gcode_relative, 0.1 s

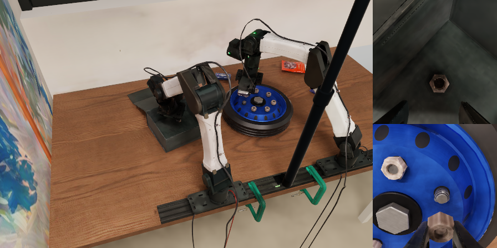R 372 -14 132, 0 -1 -100, 55 83 -1, 20. L 406 287 56, 40 -30 -87, -59 -81 1, 41. Camera -487 511 912, 68 -21 -70, -29 -96 0

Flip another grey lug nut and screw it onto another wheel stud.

T1 G91 G1 X0.0 Y0.0 Z0.0 A0.0 B0.0 C0.0 S13.4
T2 G91 G1 X0.0 Y0.0 Z0.0 A0.0 B0.1 C0.0 S42.4
